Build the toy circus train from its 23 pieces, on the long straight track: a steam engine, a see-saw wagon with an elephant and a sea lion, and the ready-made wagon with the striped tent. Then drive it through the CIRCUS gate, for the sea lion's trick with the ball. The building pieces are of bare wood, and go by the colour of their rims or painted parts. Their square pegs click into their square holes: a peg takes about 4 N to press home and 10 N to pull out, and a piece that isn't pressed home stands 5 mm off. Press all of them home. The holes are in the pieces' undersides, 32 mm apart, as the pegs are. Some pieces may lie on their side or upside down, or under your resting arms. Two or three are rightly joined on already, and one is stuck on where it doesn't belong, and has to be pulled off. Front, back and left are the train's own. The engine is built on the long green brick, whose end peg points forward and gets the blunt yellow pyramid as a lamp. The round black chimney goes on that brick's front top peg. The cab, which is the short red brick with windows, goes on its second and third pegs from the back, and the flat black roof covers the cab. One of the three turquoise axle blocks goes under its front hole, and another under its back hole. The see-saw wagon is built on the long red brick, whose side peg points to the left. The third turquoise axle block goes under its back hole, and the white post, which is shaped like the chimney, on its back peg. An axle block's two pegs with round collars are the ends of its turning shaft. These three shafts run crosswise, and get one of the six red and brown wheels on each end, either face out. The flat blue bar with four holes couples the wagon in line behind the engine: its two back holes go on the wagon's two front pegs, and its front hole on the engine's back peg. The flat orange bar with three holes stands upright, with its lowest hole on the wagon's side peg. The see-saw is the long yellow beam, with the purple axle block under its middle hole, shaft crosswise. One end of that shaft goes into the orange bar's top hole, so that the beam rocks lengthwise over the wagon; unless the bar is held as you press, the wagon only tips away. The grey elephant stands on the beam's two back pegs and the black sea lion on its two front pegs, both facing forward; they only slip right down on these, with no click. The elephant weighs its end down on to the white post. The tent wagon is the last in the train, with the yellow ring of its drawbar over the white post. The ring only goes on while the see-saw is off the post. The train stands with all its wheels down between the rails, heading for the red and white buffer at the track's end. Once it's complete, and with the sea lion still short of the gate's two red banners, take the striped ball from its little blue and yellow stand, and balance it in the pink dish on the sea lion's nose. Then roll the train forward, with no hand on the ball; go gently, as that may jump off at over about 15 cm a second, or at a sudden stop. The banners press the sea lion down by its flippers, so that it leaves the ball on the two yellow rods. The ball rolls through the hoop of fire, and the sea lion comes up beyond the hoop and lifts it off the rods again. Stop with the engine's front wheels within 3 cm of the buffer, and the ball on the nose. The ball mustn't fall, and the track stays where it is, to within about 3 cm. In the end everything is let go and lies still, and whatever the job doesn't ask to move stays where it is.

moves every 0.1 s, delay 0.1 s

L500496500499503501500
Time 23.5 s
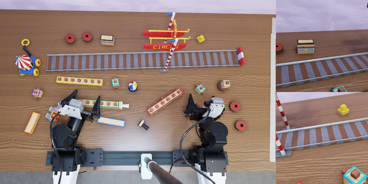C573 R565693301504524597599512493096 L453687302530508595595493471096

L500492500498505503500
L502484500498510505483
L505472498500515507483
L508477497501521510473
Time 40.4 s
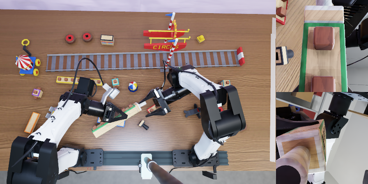C573 R505696287412523459547533418058 L489698281591538484529413460031

R489504512517498508500 L503496501502501497490
R489504512517498508500 L503496501502501497490
R489504512517498508500 L503496501502501497490
R489504512517498508500 L503496501502501497490
R489504512517498508500 L503496501502501497490
R489504512517498508460 L503496501502501497490
R489504512517498508460 L503496501502501497490
R491506510516498506461 L502496503502501497490
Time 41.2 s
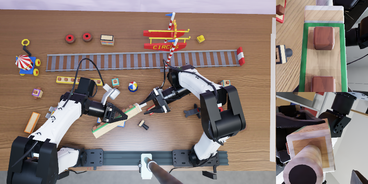C573 R504695287411521460545535418030 L489698280591538482529413461031

R493508509516497504481 L501496505503500497490
R495509507514497502495 L502496506504500497490
R495510507514497502500 L502495506504500497490
R496510507514497502500 L502495506504500497490
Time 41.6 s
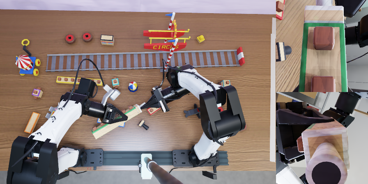C573 R503694288410519461544538419000 L489698280591538482529412461031

R496510507514497502500 L502495506503500497490
R496509507513497502500 L502495506503500497490
R496509507513497502500 L502495506503500497490
R496509507513498501500 L502495506503500497490
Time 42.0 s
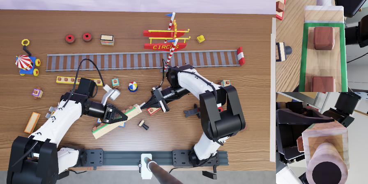C573 R503694288410520461544539419000 L489698280591538482529413461031

R496509507512498501500 L502495506503500497490
R496509507512498501500 L502495505503500497490
R496509506511498501500 L502495505503500497490
R496509506511498501500 L502495505503500497490
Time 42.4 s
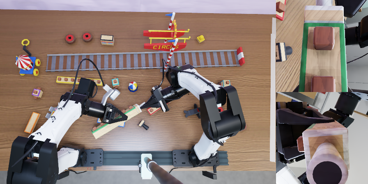C573 R503694288410520461544540420000 L489698280591538482529413461031

R496509506511498501500 L502495505503500497490
R496509506511498501500 L502495505503500497490
R496509506511498501500 L502495505503500497490
R497509506511498501500 L502495505503500497490
R497509506511498501500 L503495505503500497490
R496509506511498501500 L503495505503500497490
R496509506511498501540 L502495505503500497490
R496509506511498501540 L502495505503500497490
R496507506511498502532 L503494505503501496490
R494504508510499504508 L505495500502502497490
R494504509510500505505 L505495499502503497490
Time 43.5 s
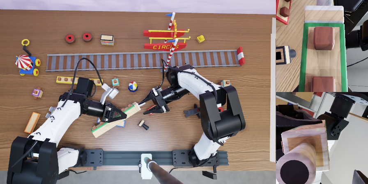C573 R503696287412523459547539421044 L488699282591539485530413461031

R493503510511500505500 L505495499502503497490
R493503510511500506500 L505495499502503497490
R493503510511500506500 L506495499502503497490
R493503510511500506500 L506495499502503497490
R493503510511500506500 L505495499502503497490
R493503510511500506500 L505495499502503497490
R493503510511500506500 L506495499502503497490
R493503510511500506500 L506495499502503497490
R493503510511500506500 L505495499502503497490
R493503510511500506500 L505495499502503497490
R493503510511500506500 L506495499502503497490
R493503510511500506500 L506495499502503497490
R493503510511500506500 L505495499502503497490
R493503510511500506500 L505495499502503497490
R493503510511500506500 L506495499502503497490
R493503510511500506500 L506495499502503497490
R496503511511500506500 L506495499502503497490
R498503513511500506500 L505495499502503497490
R501503515510500505500 L505495499502503497490
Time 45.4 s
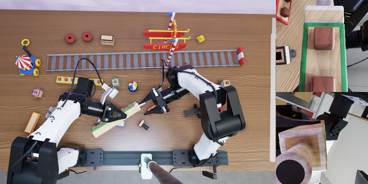C573 R504696287412523459547539421046 L488699282591538485530413460031

R503504516509500505500 L505495499501503497490
R504505517509501504500 L505496498500502498490
R506506517509501504510 L504496497
R507507518509502503510 L503496497
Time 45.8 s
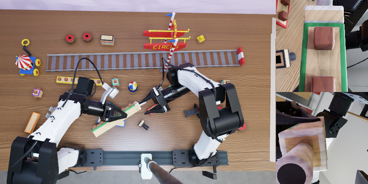C573 R504695288412522458548540422049 L489698282591538485528414458031

R506507519509502503510 L502497497
R506508517509502503505 L499502498
R505508516508502502500 L496506498497499503490
R505509516508502502500 L496507498497499504490
